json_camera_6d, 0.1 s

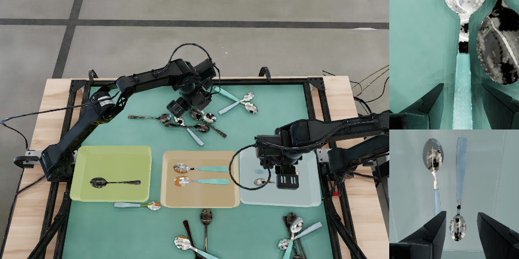R 276 115 955, 3 41 91, 7 -91 41, 28. L -8 -103 1147, 14 31 94, -70 70 -12, 33. Camera 1016, -2 -42 -91
{"right": {"position": [0.276, 0.115, 0.955], "rotation": [-0.997, -0.056, 0.054, 0.074, -0.908, 0.412], "gripper": 0.028}, "left": {"position": [-0.008, -0.103, 1.147], "rotation": [0.702, 0.640, -0.313, -0.698, 0.705, -0.125], "gripper": 0.033}}

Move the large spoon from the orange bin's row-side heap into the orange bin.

{"right": {"position": [0.276, 0.115, 0.955], "rotation": [-0.997, -0.056, 0.054, 0.074, -0.908, 0.412], "gripper": 0.028}, "left": {"position": [-0.008, -0.103, 1.147], "rotation": [0.701, 0.641, -0.313, -0.699, 0.704, -0.126], "gripper": 0.030}}
